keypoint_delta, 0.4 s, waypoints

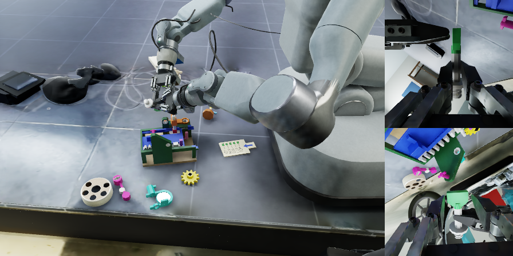R -116 653 885, -11 54 -83, 87 -35 -34, 40. L -135 633 851, -71 54 45, -11 55 -83, 12. Camera 873, 0 65 76, 100 0 0

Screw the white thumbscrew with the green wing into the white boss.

R504477535496501501504498498 L500500500502493510499506491
